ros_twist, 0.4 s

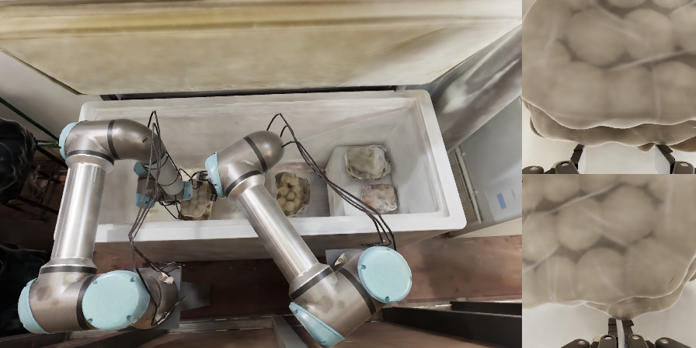R 442 174 117, -17 20 -97, 97 -17 -20, 7. L 464 347 104, -12 -23 -97, -98 18 8, 68. Camera -16 -27 1529, 36 -2 -93, -9 -100 -1

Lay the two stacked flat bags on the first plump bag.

right_twist: {linear: {x: -0.003, y: -0.018, z: 0.051}, angular: {x: 0.00, y: 0.00, z: 0.00}}
right_gripper: {position: 0.007}
left_twist: {linear: {x: 0.002, y: 0.017, z: 0.050}, angular: {x: 0.00, y: 0.00, z: 0.00}}
left_gripper: {position: 0.068}
